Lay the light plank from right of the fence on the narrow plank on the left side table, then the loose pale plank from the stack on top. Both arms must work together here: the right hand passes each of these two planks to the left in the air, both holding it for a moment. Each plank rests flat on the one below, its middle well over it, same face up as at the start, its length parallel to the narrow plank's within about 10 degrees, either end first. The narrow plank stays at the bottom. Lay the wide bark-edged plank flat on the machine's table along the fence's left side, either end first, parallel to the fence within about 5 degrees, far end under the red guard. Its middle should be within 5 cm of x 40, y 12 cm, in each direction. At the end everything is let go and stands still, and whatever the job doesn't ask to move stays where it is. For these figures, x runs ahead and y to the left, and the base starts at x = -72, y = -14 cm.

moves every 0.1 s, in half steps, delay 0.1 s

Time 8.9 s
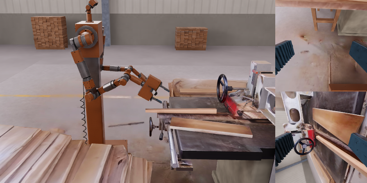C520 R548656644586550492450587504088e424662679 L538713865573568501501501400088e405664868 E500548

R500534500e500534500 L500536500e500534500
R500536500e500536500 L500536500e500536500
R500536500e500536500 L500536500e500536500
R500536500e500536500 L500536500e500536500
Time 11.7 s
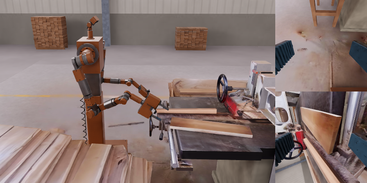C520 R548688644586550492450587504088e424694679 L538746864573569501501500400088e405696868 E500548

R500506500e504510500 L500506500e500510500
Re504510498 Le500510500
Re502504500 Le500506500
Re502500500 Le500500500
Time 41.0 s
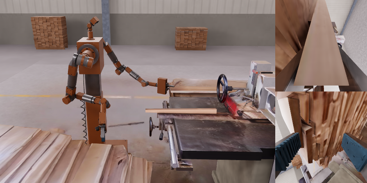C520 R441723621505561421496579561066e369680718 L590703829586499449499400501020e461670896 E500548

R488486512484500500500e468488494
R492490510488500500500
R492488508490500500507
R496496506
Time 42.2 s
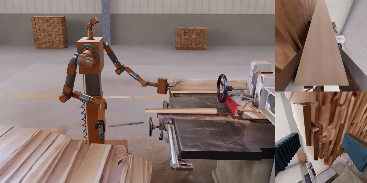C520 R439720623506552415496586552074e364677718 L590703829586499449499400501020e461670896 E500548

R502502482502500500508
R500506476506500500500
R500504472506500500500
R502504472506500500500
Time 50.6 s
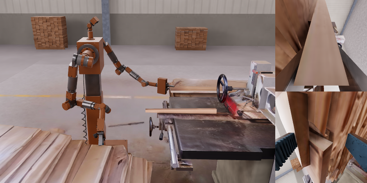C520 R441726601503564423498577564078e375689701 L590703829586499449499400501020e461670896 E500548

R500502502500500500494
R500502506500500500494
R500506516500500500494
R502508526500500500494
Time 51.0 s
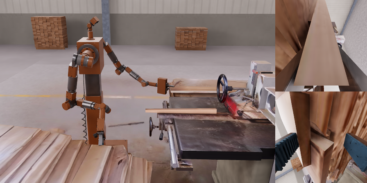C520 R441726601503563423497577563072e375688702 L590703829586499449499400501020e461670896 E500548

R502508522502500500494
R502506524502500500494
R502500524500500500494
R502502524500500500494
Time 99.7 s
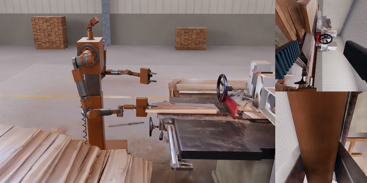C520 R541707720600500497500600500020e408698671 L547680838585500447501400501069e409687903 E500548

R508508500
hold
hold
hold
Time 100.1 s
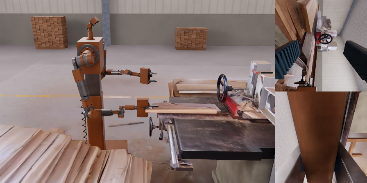C520 R543708720600500497500600500020e410698671 L547680838585500447501400501069e409687903 E500548

R512500494502502502490
R524498488
R538498485502500500490
R550498481504500500490
R556498485
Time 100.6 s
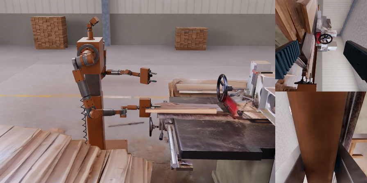C520 R549708718600500497500600500020e414698671 L547680838585500447501400501069e409687903 E500548

R558498491
R560498493
R560498495
R542498499502502500524
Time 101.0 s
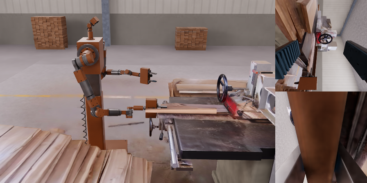C520 R561708715600500496500600500020e424696672 L547680838585500447501400501069e409687903 E500548

R526500500502502500524
R512498500500500500518
R502500500500500500506
R498502500
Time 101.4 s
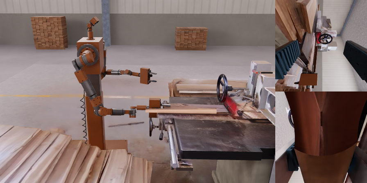C520 R567707715600501495500600501043e429695673 L547680838585500447501400501069e409687903 E500548

R494500502
R472500502
R450502501
R440500503
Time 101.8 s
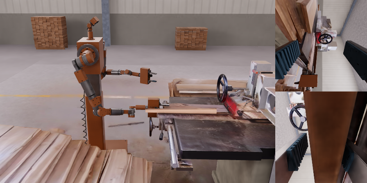C520 R564707715600500495500600501043e427696673 L547680838585500447501400501069e409687903 E500548

R434502501
R456480501502500500508
R478462500502500502508
R506466498
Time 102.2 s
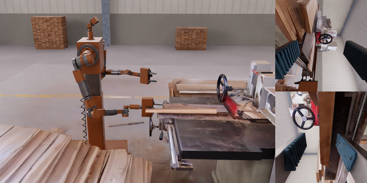C520 R552704715600501495499600501049e416698672 L547680838585500447501400501069e409687903 E500548

R528476498
R538492498
R544498499
R546500499
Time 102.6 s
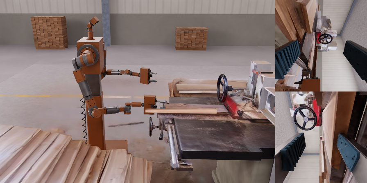C520 R557700715600501495499600501051e419697674 L547680838585500447501400501069e409687903 E500548

R546498499
R546498499
R546498499
R540498499
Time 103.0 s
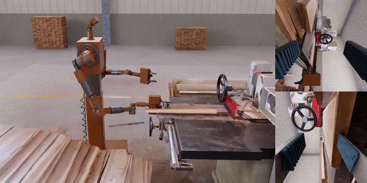C520 R567700714600501495499600501051e427696675 L547680838585500447501400501069e410687903 E500548

R532500498
R512498500
R496494500
R468484502
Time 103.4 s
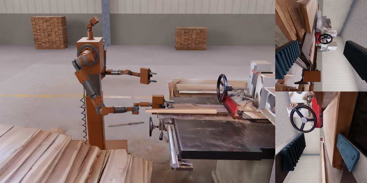C520 R572699714600501495499600501051e431695676 L547680838585500447501400501069e410687903 E500548

R444474503
R428466503
R418464503
R440474503
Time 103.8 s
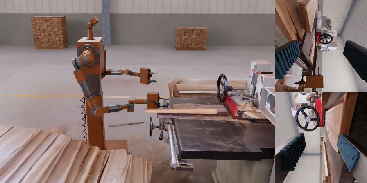C520 R560693715600501495499600501051e421697677 L547680838585500447501400501069e409687903 E500548

R460486503
R482494500
R496500500
hold
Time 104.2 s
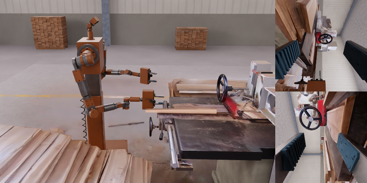C520 R553689715600501495499600502051e413698678 L547680838585500447501400501069e409687903 E500548

hold
hold
hold
hold
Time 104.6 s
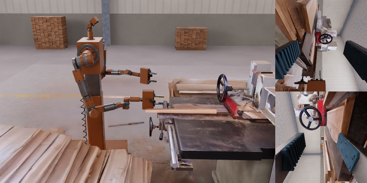C520 R553689715600501495499600502051e413698678 L547680838585500447501400501069e409687903 E500548

hold
hold
hold
hold
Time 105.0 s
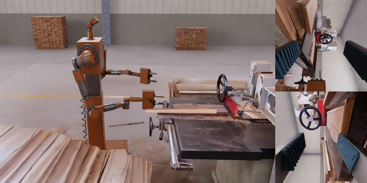C520 R553689715600501495499600502051e413698678 L547680838585500447501400501069e409687903 E500548

hold
hold
hold
hold
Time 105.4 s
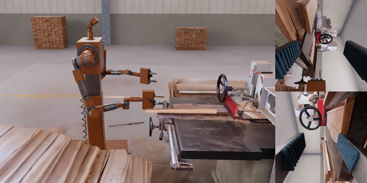C520 R553689715600501495499600502051e413698678 L547680838585500447501400501069e409687903 E500548

done
